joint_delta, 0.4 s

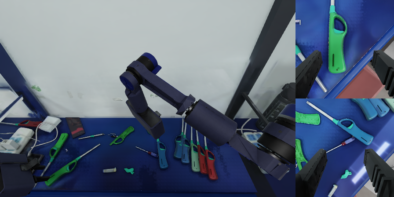R joints 14 109 37 -49 29 110 102, 635 -10 214, 17 -21 -96, -79 -61 -1, 38. L joints 39 58 -71 -116 -47 88 13, 507 413 113, 34 -35 -88, -72 -69 0, 49. Base. Camera 295 0 693, 74 1 -67, 0 -100 -1

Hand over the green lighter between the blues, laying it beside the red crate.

done
